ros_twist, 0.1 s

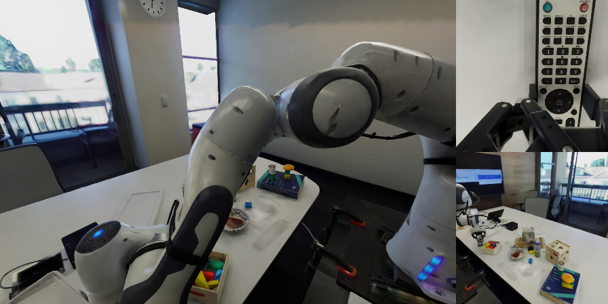R 495 490 28, 0 0 -100, -86 51 0, 50. Camera 159 533 617, 60 -72 -36, -77 -63 -2

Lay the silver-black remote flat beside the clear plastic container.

twist: {linear: {x: -0.013, y: -0.006, z: -0.042}, angular: {x: 0.00, y: 0.00, z: 0.00}}
gripper: {position: 0.010}
